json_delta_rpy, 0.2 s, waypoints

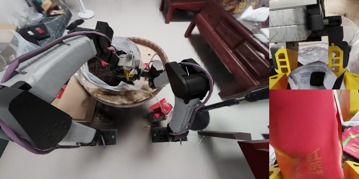R 384 30 555, 17 98 2, 96 -17 21, 56. L 356 30 612, 16 -58 -80, -93 19 -32, 61. Camera 49 8 981, 42 -4 -91, -4 -100 2

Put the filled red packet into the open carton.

{"right": {"position": {"x": -0.1, "y": -0.8, "z": 0.1}, "rotation": {"roll": -0.2, "pitch": 0.1, "yaw": -0.4}, "grip": 0.55}, "left": {"position": {"x": -1.2, "y": 0.2, "z": 0.9}, "rotation": {"roll": -0.4, "pitch": 0.2, "yaw": 0.5}, "grip": 0.49}}
